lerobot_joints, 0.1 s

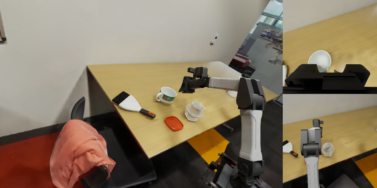R joints -33 131 101 -9 0 7, 501 -321 136, 65 -42 -63, -61 -79 -9, 26. Camera 211 638 656, 44 -71 -56, -71 -65 28
{"j1.pos": -33.2, "j2.pos": 130.8, "j3.pos": 100.6, "j4.pos": -9.3, "j5.pos": 0.1, "j6.pos": 6.7, "grip.pos": 36}

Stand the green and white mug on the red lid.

{"j1.pos": -33.4, "j2.pos": 131.4, "j3.pos": 100.5, "j4.pos": -8.6, "j5.pos": 0.0, "j6.pos": 7.0, "grip.pos": 36}
